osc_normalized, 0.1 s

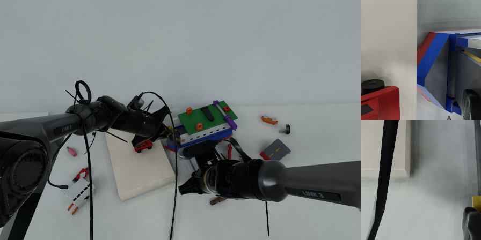R 330 -5 38, 46 19 -87, 37 -93 -1, 12. L 462 85 81, 35 -55 -76, 29 -71 65, 4. Camera 37 36 585, 68 1 -73, -1 -100 -3

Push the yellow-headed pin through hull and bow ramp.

[0.000, 0.000, 0.000, 0.000, 0.000, 0.000, 1.00, 0.000, 0.000, 0.000, 0.000, 0.000, 0.000, 1.00]
